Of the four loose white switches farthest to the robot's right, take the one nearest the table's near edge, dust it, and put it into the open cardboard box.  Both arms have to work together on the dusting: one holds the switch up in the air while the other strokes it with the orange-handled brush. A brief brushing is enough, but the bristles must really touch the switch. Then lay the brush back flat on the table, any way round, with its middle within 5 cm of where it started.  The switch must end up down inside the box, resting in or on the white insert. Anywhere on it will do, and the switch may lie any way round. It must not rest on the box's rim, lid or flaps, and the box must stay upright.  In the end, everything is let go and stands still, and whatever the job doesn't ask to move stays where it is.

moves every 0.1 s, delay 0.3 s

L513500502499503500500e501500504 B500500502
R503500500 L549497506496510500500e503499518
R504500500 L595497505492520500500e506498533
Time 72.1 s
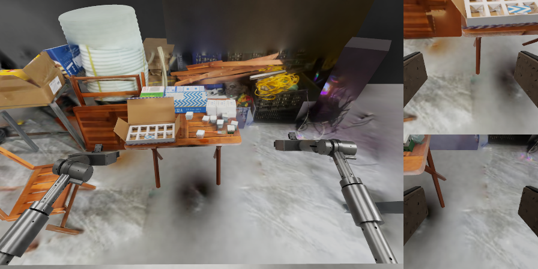C543 R598670419499570572600500500078e604628274 L390673408501566575600499499078e383629261 E500543

R503499500 L631494497490531502500e510495547
R502499500 L647490479488539506500e515490556
R502500500 L648489456487545511500e519485562
R503500500 L631489437487549516500e523479564
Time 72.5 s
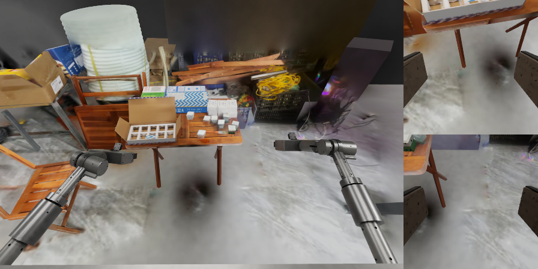C543 R598670419499570572600500500078e604628273 L426675407521575563595499470078e386627272 E500543

R502500500 L601490426488549520500e526474562
R502500500 L566493425490546523500e526471556
R502500500 L534494433493542524500e524470547
R503499500 L511494448495535522500e521473538
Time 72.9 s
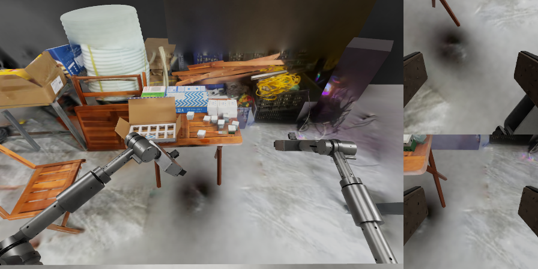C543 R598670419499570572600500500078e604628273 L478674383535590528559502419078e394621293 E500543

R503499499 L499494465496525518500e517478528
L496495483498514511500e511486516
L498496497500505504500e504494507
L500497501
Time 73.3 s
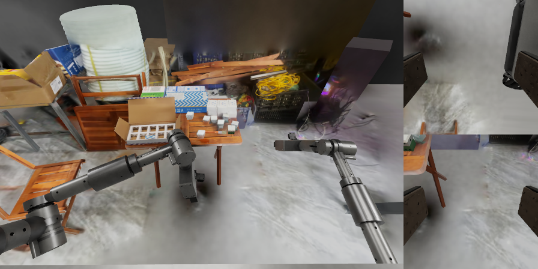C543 R598670419499570572600500500078e604628273 L490673356511599501502501400078e403611311 E500543

L500497501
L500497501
L500498502
L500498502
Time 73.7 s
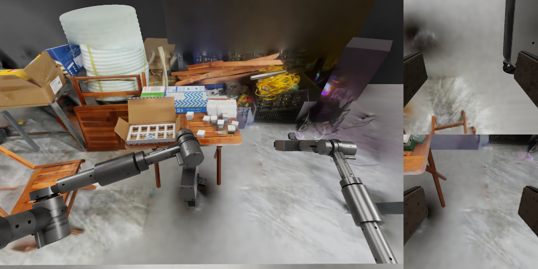C543 R598670419499570572600500500078e604628273 L490672353504600499494500400078e406608315 E500543

L500497501
L500498501
L500498501
L499497502
L500498502
L500498501
L500497501
L500497502
R495501499e500500500 L500498502
R482503495498499501500e499500500 L500498501
R465506488496498502500e498501499 L500498501
R451508481495498503500e497501497 L500498501
R439510473493497503500e496502497 L500497501
R433512465492497502500e496502497 L500497502
R430513457492498501500e497502496
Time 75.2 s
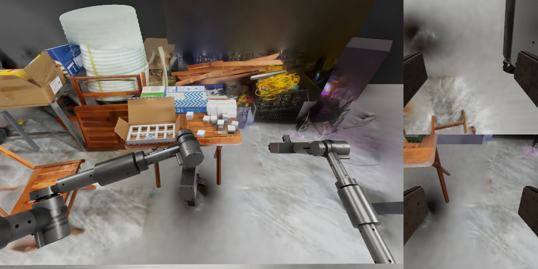C543 R589672414497573569600502502078e604628273 L490672353504600499494500400078e406608315 E500543

R430513449492499500500e497502496
R433513443492499500500e497502495
R440512439493500499500e497502495
R448511438495501498500e498502496
